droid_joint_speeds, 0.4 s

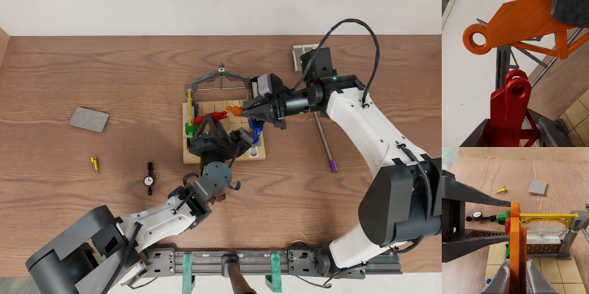R joints 12 105 80 -45 -71 -69, 352 -30 215, -4 95 -31, 100 4 0, 10. L joints -53 90 29 54 -52 48, 337 50 190, 100 2 -7, -5 -59 -81, 34. Camera 62 32 784, 33 -1 -94, 0 -100 0

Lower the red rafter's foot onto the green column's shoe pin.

[0.00, 0.01, 0.01, 0.00, 0.00, 0.01, 1.00, 0.00, 0.00, 0.00, 0.00, 0.00, 0.00, 1.00]
